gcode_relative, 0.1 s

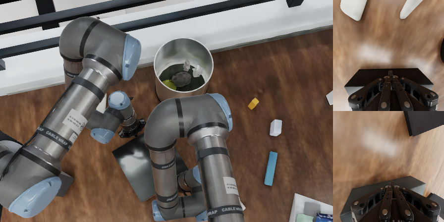R 209 -148 52, -30 30 -91, -80 44 41, 0. L 338 95 53, -13 -22 -97, 87 -49 0, 1. Camera 121 -185 1597, 24 13 -96, 49 -87 0

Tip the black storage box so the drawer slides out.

T1 G91 G1 X-3.3 Y0.6 Z3.5 A0.8 B1.4 C0.0 S0.0
T2 G91 G1 X-3.5 Y0.7 Z3.4 A0.8 B1.2 C0.0 S0.0
